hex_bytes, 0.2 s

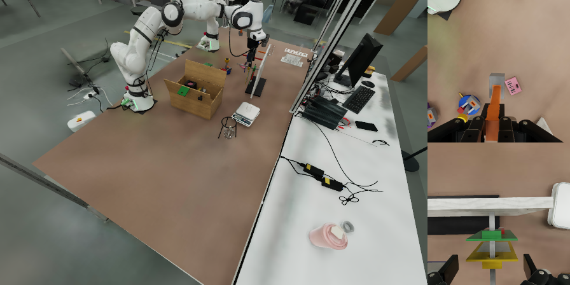R 311 629 1168, 16 99 -7, -35 -1 -93, 88. L 276 532 1635, 2 100 -9, 99 0 12, 15. Camera 868, 5 81 59, 100 -7 0

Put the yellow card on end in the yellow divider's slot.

7FA7FF815800800800000800800800800800800FFF
